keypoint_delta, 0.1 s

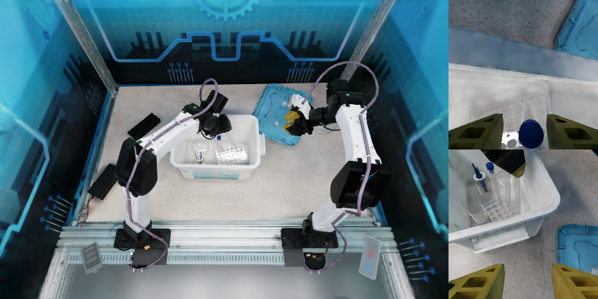R 217 707 510, -75 62 24, 31 1 95, 33. L -11 810 559, 31 86 40, 92 -38 12, 30. Camera 959, 0 87 50, 100 0 0

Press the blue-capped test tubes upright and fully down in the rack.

R500500500499500496501500504 L502498501501502495509499498
